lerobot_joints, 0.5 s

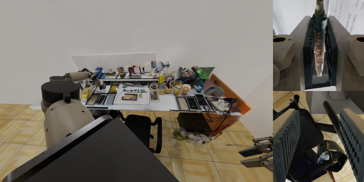R joints 36 113 85 35 -147 -94 -81, 405 -153 321, -23 24 -94, -97 -13 21, 29. L joints 22 5 -2 -59 104 -39 -31, 362 935 66, 30 47 -83, -71 69 14, 7. Base. Head 46 43. Camera 104 39 712, 49 57 -66, 72 -70 -7
{"right_j1.pos": 36.2, "right_j2.pos": 112.6, "right_j3.pos": 84.6, "right_j4.pos": 35.3, "right_j5.pos": -146.7, "right_j6.pos": -93.6, "right_j7.pos": -81.2, "right_grip.pos": 39, "left_j1.pos": 22.0, "left_j2.pos": 5.3, "left_j3.pos": -1.7, "left_j4.pos": -59.0, "left_j5.pos": 103.9, "left_j6.pos": -39.3, "left_j7.pos": -31.0, "left_grip.pos": 10, "forward.pos": 0.0, "left.pos": 0.0, "turn_left.pos": 0.0, "pan.pos": 45.7, "tilt.pos": 43.0}

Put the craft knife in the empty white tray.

{"right_j1.pos": 36.2, "right_j2.pos": 112.6, "right_j3.pos": 84.6, "right_j4.pos": 35.3, "right_j5.pos": -146.7, "right_j6.pos": -93.6, "right_j7.pos": -81.2, "right_grip.pos": 39, "left_j1.pos": 24.3, "left_j2.pos": 11.5, "left_j3.pos": 1.8, "left_j4.pos": -48.8, "left_j5.pos": 96.7, "left_j6.pos": -33.8, "left_j7.pos": -25.9, "left_grip.pos": 1, "forward.pos": 0.0, "left.pos": -0.1, "turn_left.pos": 0.0, "pan.pos": 45.7, "tilt.pos": 43.0}
